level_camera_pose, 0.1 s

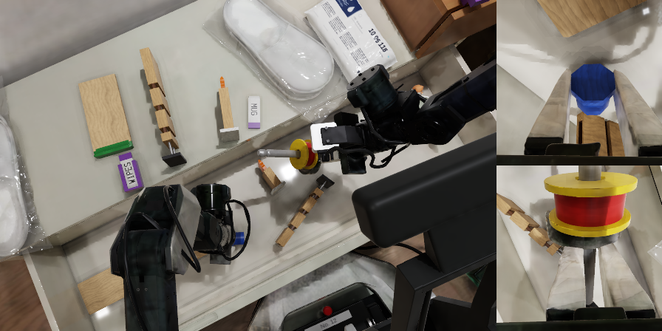R 138 725 160, -54 84 -5, -11 -1 99, 14. L -39 928 2, 20 98 -1, 2 1 100, 34. Camera 762, 0 98 19, 100 0 0
R534681290446584495489499599014 L490732250520598499502501600034

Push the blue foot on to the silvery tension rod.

R534685288449586498485493599000 L490724253518598503498497600000
